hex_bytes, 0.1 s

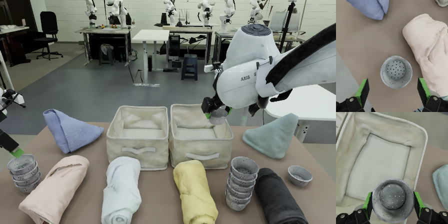R 185 369 670, -7 88 46, 95 -8 30, 74. L -458 405 495, 18 94 29, 85 0 -53, 87. Camera 562, 1 48 88, 100 -2 0

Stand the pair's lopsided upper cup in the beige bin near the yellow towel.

83A7A789C80E8118219CC800800800800800800016
